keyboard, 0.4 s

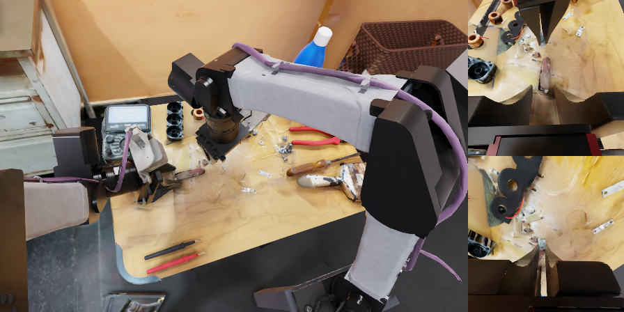R 42 516 273, 18 97 16, 68 -1 -73, 9. L -42 536 231, 87 27 41, 43 0 -90, 36. Camera 554, 15 87 47, 99 -16 0

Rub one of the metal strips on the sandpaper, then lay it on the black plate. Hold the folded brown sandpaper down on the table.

R> a11 r7 s3 k1 e1 j1 x9 L> r1 x29
